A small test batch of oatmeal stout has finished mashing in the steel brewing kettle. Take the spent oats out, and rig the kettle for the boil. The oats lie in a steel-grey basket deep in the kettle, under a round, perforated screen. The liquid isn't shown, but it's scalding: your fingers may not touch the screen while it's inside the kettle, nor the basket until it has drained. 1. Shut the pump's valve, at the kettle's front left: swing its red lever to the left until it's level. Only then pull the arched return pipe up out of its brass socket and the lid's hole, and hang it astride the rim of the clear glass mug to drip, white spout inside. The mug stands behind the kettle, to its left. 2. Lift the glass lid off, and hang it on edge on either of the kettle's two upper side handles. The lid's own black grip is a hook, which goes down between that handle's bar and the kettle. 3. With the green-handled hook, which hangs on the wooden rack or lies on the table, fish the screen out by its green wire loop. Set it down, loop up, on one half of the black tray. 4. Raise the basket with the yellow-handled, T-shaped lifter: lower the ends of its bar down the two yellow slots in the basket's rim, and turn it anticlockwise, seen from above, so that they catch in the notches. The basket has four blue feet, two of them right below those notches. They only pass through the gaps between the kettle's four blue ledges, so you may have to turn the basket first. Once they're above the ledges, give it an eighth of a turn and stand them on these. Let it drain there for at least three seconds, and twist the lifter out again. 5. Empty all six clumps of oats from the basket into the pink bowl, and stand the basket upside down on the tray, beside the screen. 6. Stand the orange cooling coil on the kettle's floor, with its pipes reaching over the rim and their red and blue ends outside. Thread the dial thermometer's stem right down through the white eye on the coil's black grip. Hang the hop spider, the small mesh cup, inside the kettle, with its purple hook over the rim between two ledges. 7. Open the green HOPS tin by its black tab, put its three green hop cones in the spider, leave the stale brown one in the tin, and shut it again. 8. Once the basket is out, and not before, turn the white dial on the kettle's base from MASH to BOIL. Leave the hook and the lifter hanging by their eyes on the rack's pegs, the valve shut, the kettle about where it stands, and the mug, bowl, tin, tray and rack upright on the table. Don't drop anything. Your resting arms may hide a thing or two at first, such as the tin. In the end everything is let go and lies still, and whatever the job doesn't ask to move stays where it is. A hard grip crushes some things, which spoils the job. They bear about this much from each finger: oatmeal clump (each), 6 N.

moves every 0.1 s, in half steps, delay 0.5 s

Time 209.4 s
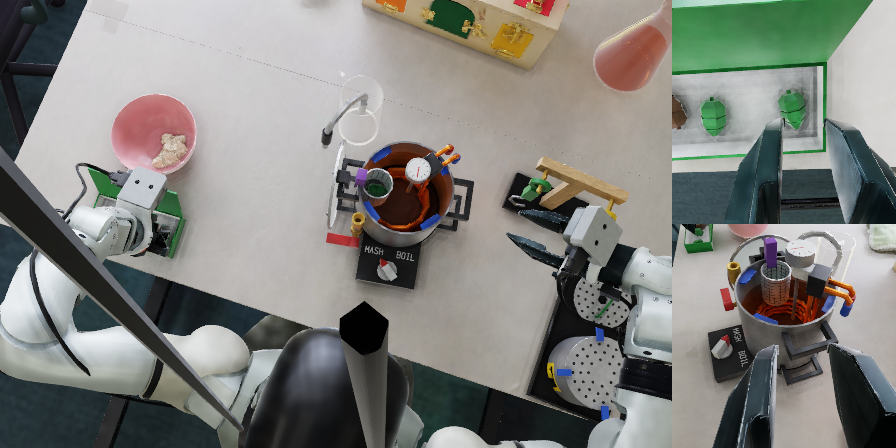C579 R553685284422541547552502585026e577666218 L433724288508597521595499467022e426647249

L494502496
hold
hold
hold
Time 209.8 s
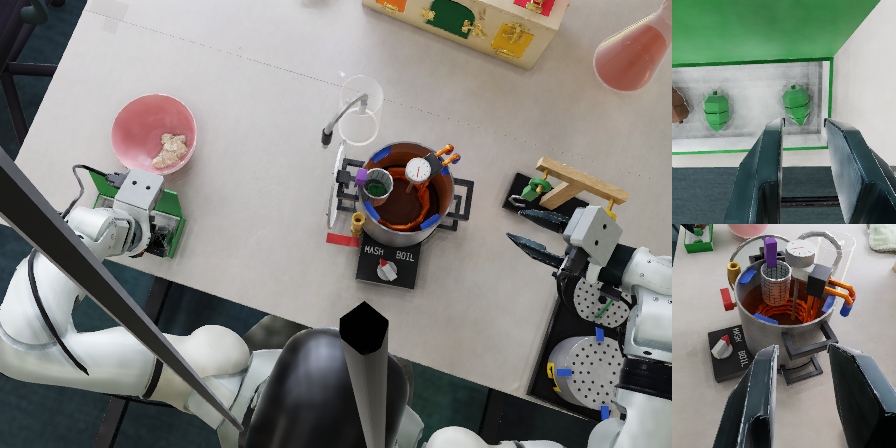C579 R553685284422541547552502585026e577666218 L432724288507598520595499469022e426647249

hold
L501516502
L500528506500504500500
L499532509
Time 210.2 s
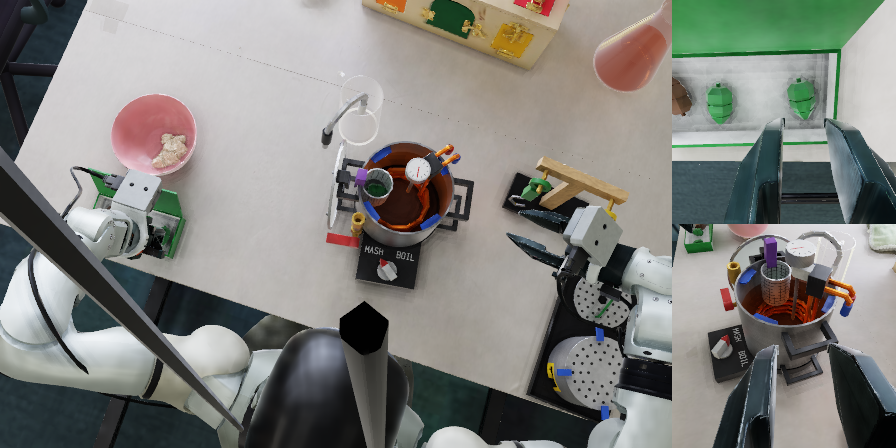C579 R553685284422541547552502585026e577666218 L431724287506598519595499470022e426647250

L495524509503504503500
L494520507
L495518504
L497518503
L497516503
L497516503
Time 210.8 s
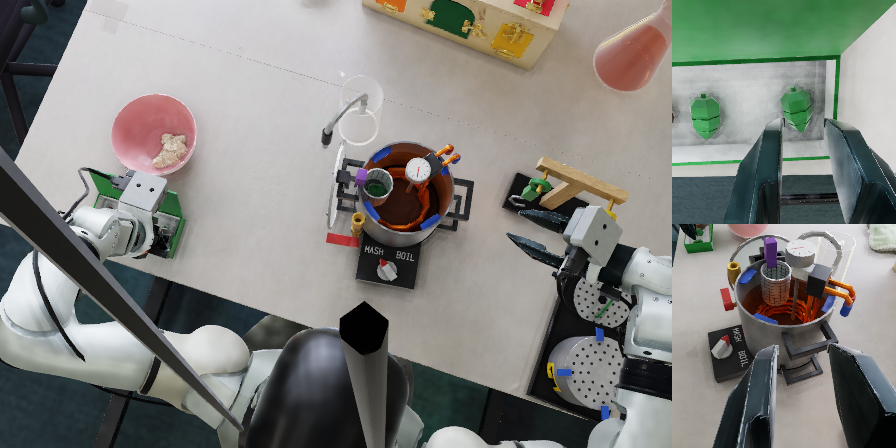C579 R553685284422541547552502585026e577666218 L432729288508598518595498469022e426649252

L497514503
L496508502
hold
L497500499500502500487
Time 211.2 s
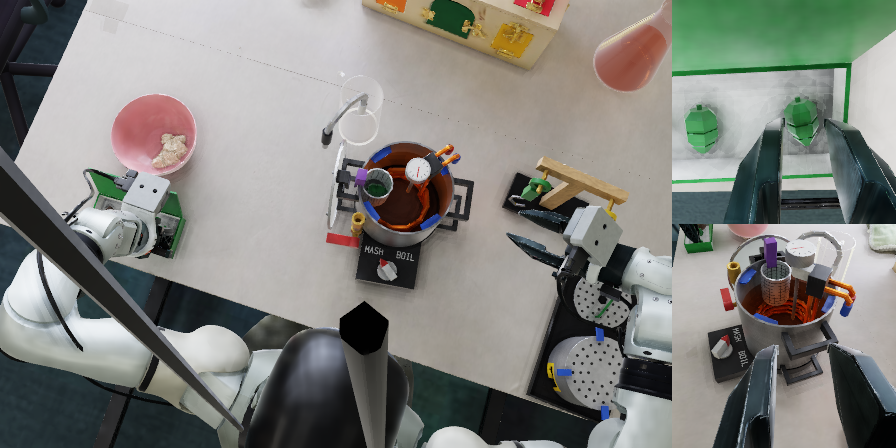C579 R553685284422541547552502585026e577666218 L432732288508598519595499468022e425651253

L497500499501502502487
L497500499501500502490
L498500501501500502490
L499500498498500501490
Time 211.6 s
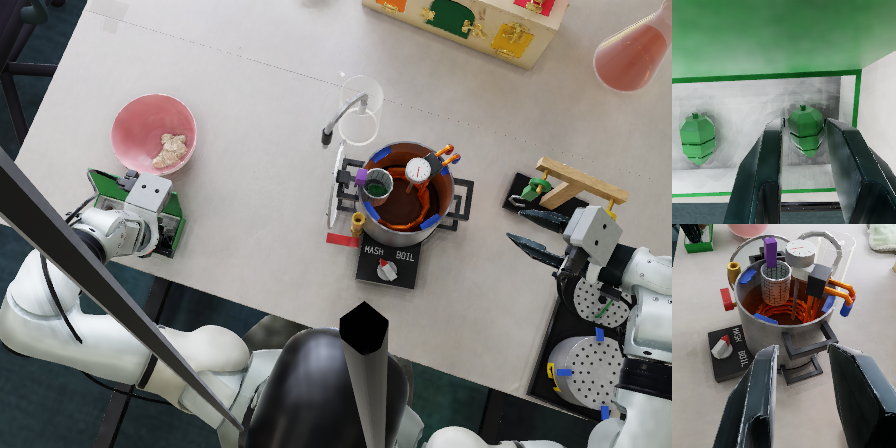C579 R553685284422541547552502585026e577666218 L432734289507598519595499468022e425653255

hold
hold
hold
hold
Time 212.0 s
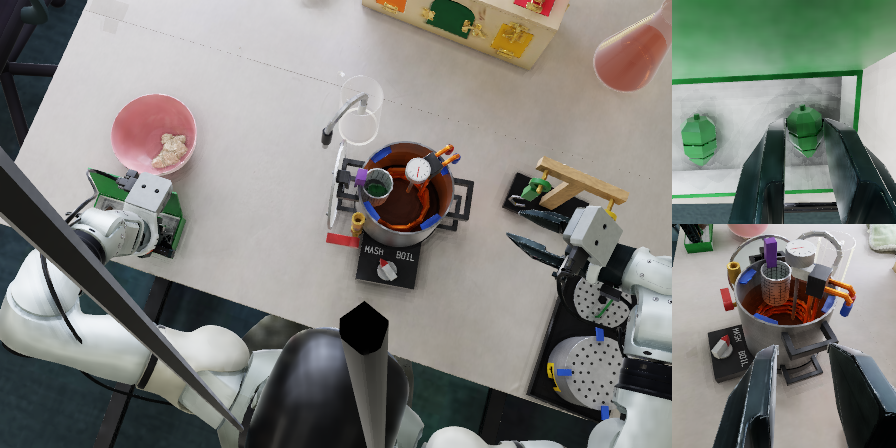C579 R553685284422541547552502585026e577666218 L431734289507598520595500468019e425653255

hold
L501480502
L503460501
L505446502
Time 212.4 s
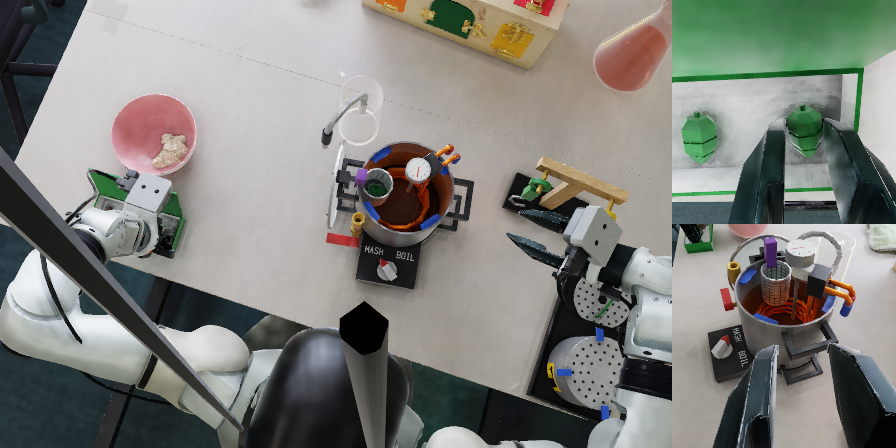C579 R553685284422541547552502585026e577666218 L431734289506598519595500468019e425653254

L511446500501502497490
L534458499498510490490
L555470497497520486490
L593472505496534476490
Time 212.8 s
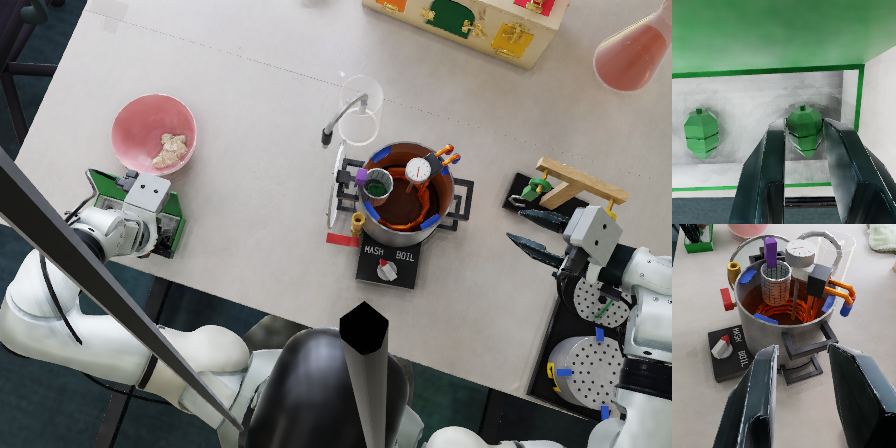C579 R553685284422541547552502585026e577666218 L431732289506598518595500468019e425652254

L617466512500546470490
L635454525507554465490
L638444532513558462490
L636430537522558463490
